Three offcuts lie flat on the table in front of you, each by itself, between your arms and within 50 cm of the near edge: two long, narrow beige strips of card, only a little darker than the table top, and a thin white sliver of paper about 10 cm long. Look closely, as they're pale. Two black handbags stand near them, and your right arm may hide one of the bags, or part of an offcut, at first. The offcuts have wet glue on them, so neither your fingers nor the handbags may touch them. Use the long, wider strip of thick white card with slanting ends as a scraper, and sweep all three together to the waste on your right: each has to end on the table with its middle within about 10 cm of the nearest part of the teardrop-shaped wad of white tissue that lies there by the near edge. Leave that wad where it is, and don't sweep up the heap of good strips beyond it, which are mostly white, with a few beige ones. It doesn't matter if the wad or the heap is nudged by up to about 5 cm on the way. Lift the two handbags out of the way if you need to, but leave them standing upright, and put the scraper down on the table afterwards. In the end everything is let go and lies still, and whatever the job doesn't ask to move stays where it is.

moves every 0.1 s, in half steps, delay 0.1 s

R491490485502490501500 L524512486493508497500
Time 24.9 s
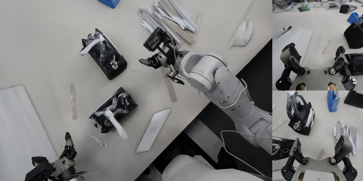C586 R509664303434557550561502579121e608658227 L422659215441527576579500561121e511650106

R481478469502480504500 L547524471485516493500
R482474468502478504500 L549526465485518493500
R484476469502478504500 L550526463485518493500
R482474468502478504500 L554530461482518493500
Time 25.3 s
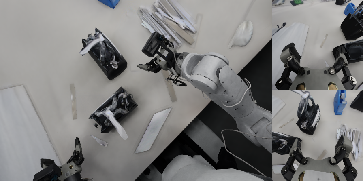C586 R506661298428555542552503585121e609658228 L429663211449535579584501554121e512648101

R485474470502480504500 L549526465484516495500
R483472471503480505500 L550526466485518493500
R482472468505478504500 L556528463483520492500
R483474471503478503500 L549526465484518495500
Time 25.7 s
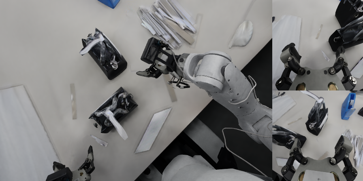C586 R503656291421552531538503592121e610657230 L440668204462546580591502542121e513642092

R481474469502478504500 L551524469484518495500
R481474467503476505500 L558528472482520493500
R483478471502480504500 L552524477485518496500
R481478469502480504500 L553524481487520497500
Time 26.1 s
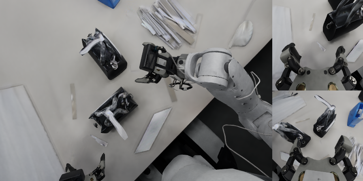C586 R498650283414549516520503598121e610657235 L452675197476559578596502528121e513636084

R479476462502476504500 L565528483484524497500
R483482471503478503500 L557524487485520496500
R483482471503478503500 L557522492487520497500
R479482465500476503500 L567524497486524499500
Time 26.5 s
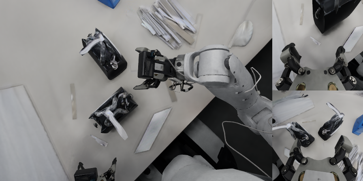C586 R495646276411546503504502600121e608656239 L463680194488567574599502514121e511632080

R483486471500480503500 L558522498487520497500
R481488469502480501500 L556520504487522500500
R477488461502474501500e493488538 L562520509486526502500
R481488469502478504500e495486535 L555514511490522500500
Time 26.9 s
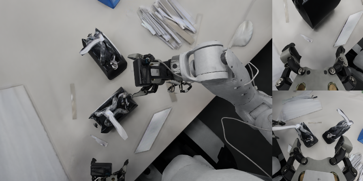C586 R491643268411545488488501599121e606655243 L475685193500575567600502498121e508632079

R481492472500480503500 L557516512492522501500
R477494461499476502500 L564522510487524503500
R479494468502480501500 L557518510489522501500
R480496471502480501495 L554518513490522500500
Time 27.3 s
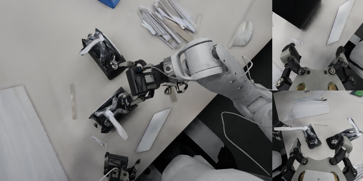C586 R487641261413543474472501596121e603653249 L487689195509580559598502482121e504635082

R478498464499476502495e482486532 L560524512487524503500
R479498468499478502500e485486532 L557522512490520502500
R481502469502478501500 L558524521492518501480
R481500467502478501500 L555530521490518502480
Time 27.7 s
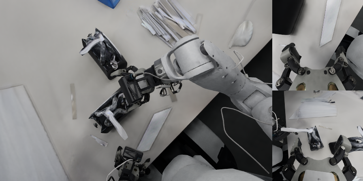C586 R483640254418542461457500590116e599651254 L498694197516585551595501468117e502639087

R481500469500482500500 L552526524493518502486
R487500482500488500500 L533516516496512502500
R488500483499490502500e492486522 L524514514496506502471
R488500483499488502500e494484526 L522516515497506503472
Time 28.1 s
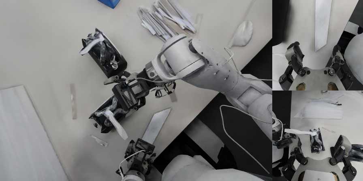C586 R480641249422541453448500585116e595650257 L506698200519587545591501459101e502644093

R491502485501488498500 L523516516499506502482
R492500488501492498500 L518514512
R493500489500494500500 L514510511499504502500
R495500491499494502500 L511510509
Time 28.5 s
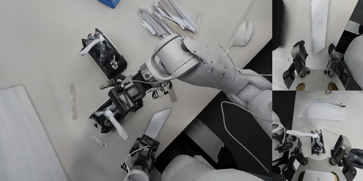C586 R478640246426541447441500581116e593647260 L510701202519588543590502456073e503646097

R493500492500494500500 L511508509499504502500
R493500492e497488516 L512508507
R495500491500494500500e501486518 L511508509499502502500
R498502496 L508506506
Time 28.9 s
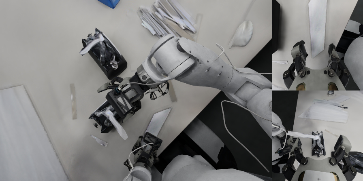C586 R477640244428541444438500579116e592646262 L512703204519589542589502454073e503647099

L505502504
hold
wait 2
R502532501503500497500 L499512502
R504562501505500494500 L499522502
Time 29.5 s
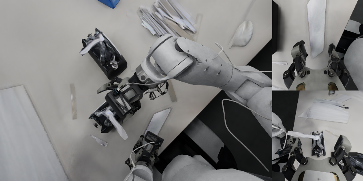C586 R477641244429541443437499578116e592645263 L513704204519589541589502454073e504648100

R507568498503500493500 L499524502
R497558487502500494493 L499524502
R488552483501500496493e501504496 L499522502
R488544480500500497495e502498501 L500520500
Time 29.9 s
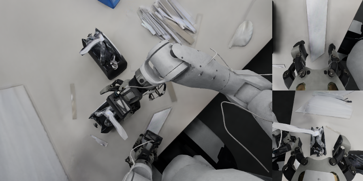C586 R476653243430545444437499578112e593647260 L513708205519589541589502454073e504648100

R492534491 L500514500
R490522490501500498495 L500508500
R487518487501500498495 L500506500
R488514486e497494507 L500504500
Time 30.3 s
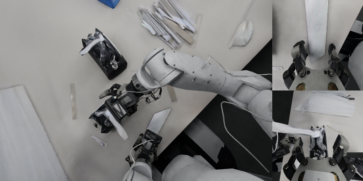C586 R474659241431547445438500578106e593647260 L513711205519589541589502454073e503648100

R490512487e500490513 L500504500
R492512494
R492512494 L499504502
R491510492
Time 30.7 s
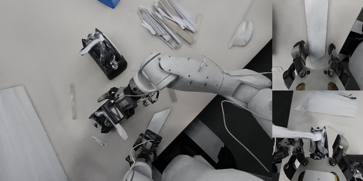C586 R473661238431547445438500578105e592647261 L513711205519589541589502454073e503648100

R490510490e497492510 L500504500
R495506493e500492513
R502504501
hold
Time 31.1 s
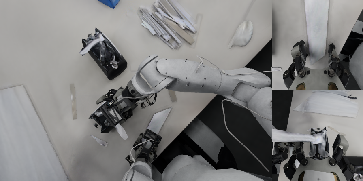C586 R471663237431547445437500578105e592646262 L513712205519589541589502454073e503648100

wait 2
R499500502500500500494 L500500500499502502494
R499500502500500500494 L500500500499502502494
R500500500500500500488 L499498502500500500488
R500500500500500500488 L500500500500500500488
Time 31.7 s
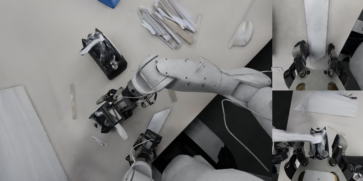C586 R471663237431547445438500578098e592646262 L513712205519589541588503453067e503648101

R500500500500500500488 L500500500500500500488
R500500500500500500488 L500500500500500500488
R500500500500500500488 L500500500500500500488
R500500500500500500488 L500500500500500500488
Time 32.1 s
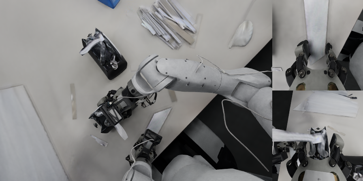C586 R471663237431547445438500578081e592646262 L513712205519589541588503453053e503648101

R500500500500500500488 L500500500500500500494
R500500500500500500488 L500500500500500500494
R500500500500500500488 L500500500500500500494
R500500500500500500488 L500500500500500500504
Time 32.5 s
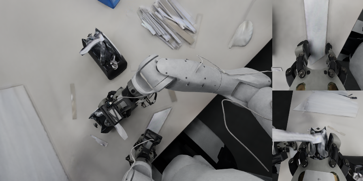C586 R471663237431547445438500578064e592646262 L513712205519589541588503453053e503648101

R500500500500500500488
R500500500500500500488
R500500500500500500488
R500500500500500500488
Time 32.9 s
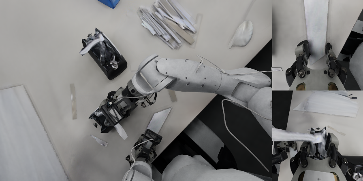C586 R471663237431547445438500578054e592646262 L513712205519589541588503453053e503648101

R500500500500500500488
R500500500500500500488
R500500500500500500488
R500500500500500500494
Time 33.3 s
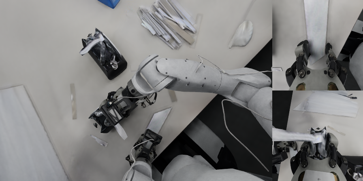C586 R471663237431547445438500578051e592646262 L513712205519589541588503453053e503648101

R500500500500500500494
R500462500500500500494 L498476499
R502424501500500500504 L497452495
R519418518 L484456479501490498500
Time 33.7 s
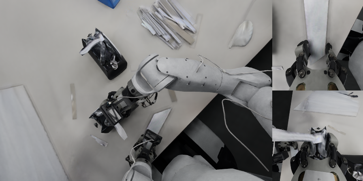C586 R472662237432548445438501578051e591646262 L513711204519590540588502453053e503648101

R535436536501504506500 L470478461500482500500
R539464541502506501500 L471492456499482502500
R542478537500504503500 L473496457500482500500
R550486540500504503500 L468498454500482500500
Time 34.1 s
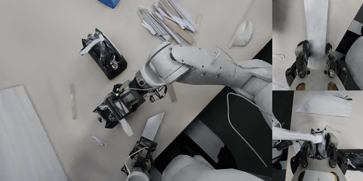C586 R477650243430548447439501580051e596641267 L508705199515589542592503462053e504644094

R552492544499506502500 L465502451497482500500
R550490543499506502500 L468500454498482499500
R552490544499506502500e564464513 L468500451500480500500
R550492543e561460513 L468500451500480500500
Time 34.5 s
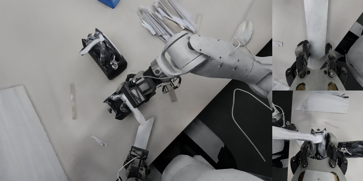C586 R487649251428548449442501582050e607638269 L501705190510589544597502474053e505638085

R552494544502506501500 L469502452498480499500
R552492547500508503500 L468500451497480500500
R550492543499506502500 L469500452497482500500
R549494544499508502500 L468500454500482500500
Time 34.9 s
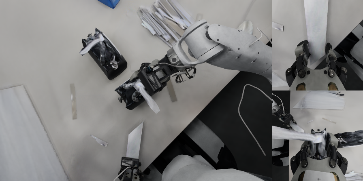C586 R498649261426547453446500584050e620630270 L494706181503590544599503488053e507630078

R549494547500510500500 L465500451500480500500
R548496546500510500500e551446500 L468502451497482500500
R546494548499512502500e551440500 L468502451497482500500
R548498552500514500500 L466500452500480500500
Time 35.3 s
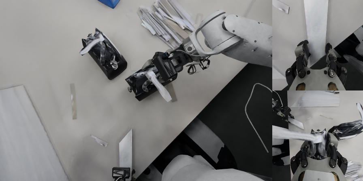C586 R509648271422547458452500588050e631620270 L487706171497590543600502503053e509622072

R547500550501514498500 L468500454500480500500
R545500552500514500500 L468500451497480500500
R547502556500518500500 L466502450497480500500
R546504555501518498500e530420498 L468502454500482500500
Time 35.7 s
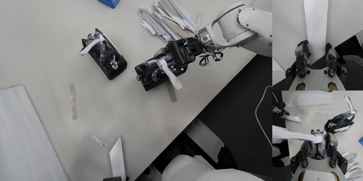C586 R517648280419546464460500592050e639610269 L481706163491590542599503515053e512616069

R545506552500516497500e526488477 L479516468497488500500
R545508552498518499500 L489528478496492499500
R540498555497520503500 L493528489
R539490557499520504500 L485516503498498499500
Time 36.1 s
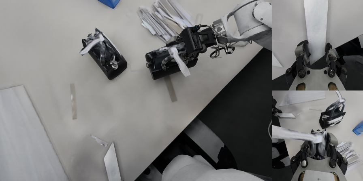C586 R527650293416548477473500596050e645607264 L476709155487591540597503524053e514614068

R543494558500522503500 L477506512
R541496554500520503500 L472498519
R541494554499520502500e513506477 L471498517
R543494558499522502500e512500482 L468498518
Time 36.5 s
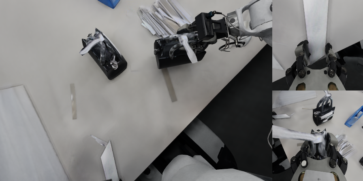C586 R536649304413548489487500599050e648613257 L472711157488591539597502525053e512618070

R542496557500520503500 L466500516499498502500
R543498555500520503500 L466500516
R543496558502520501500 L467498519
R542496557500520500500 L471498517
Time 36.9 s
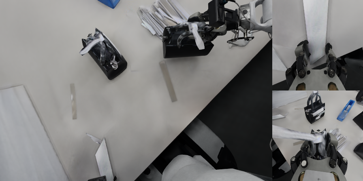C586 R545650315412548501501500600050e650614253 L466711160487591538597503526053e509622072

R542494557500520503500 L471498517
R543494558500522503500 L468500518
R542494557500522503500e507494495 L468500518
R542494557500520503500e506490499 L487486513498494499500
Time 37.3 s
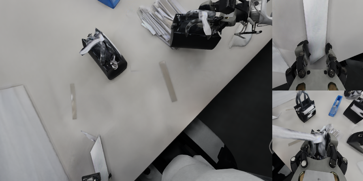C586 R553650326413548514516500599050e651615251 L460711163487591538597503526053e505625074

R545496556500520500500 L508472509498488499500
R542494557502520501500 L515464510502488501500
R542492557500520503500 L511480512502482501500
R545494559500520503500 L507494516500476500500
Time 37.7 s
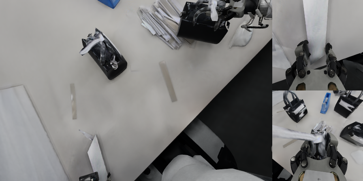C586 R562651337416548525529500596050e651614251 L461707165484592536594503534053e507627075

R542492557502520501500 L510498523501478498500
R540490558503520503500 L507496526503478500500
R542490559503520503500 L507496523503476500500
R540492558502518501500 L507496523503478500500
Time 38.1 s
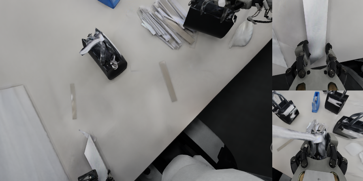C586 R571651348420548537542500591049e651614252 L462707167478592532587503550053e512631079

R539492557502518501500 L507496523503476500500
R542492559502520504500 L507498523503474500500
R540492555502518504500 L508498525503478500500
R540494555502518501500 L507498523503478500500
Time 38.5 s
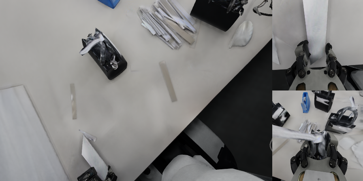C586 R581652359426548547554500584049e650613254 L462707171472592529577503564053e517636085

R537492556502518501500 L505498522501478498500
R534492550502516501500 L507500521501480498500
R521492535502510501500 L505498517502486501500
R512502523502506501500 L506500512500488500500
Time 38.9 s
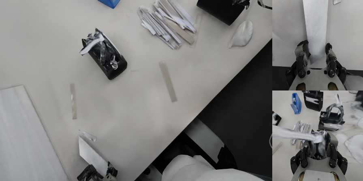C586 R588652368432548555563500578049e649612257 L463706174469592525567503574053e521640090

R506512518 L504500511500488500500
R506516515500504503500 L503500513501490498500
R504512511 L505500509501492498500
R502506510 L502500507502492501500
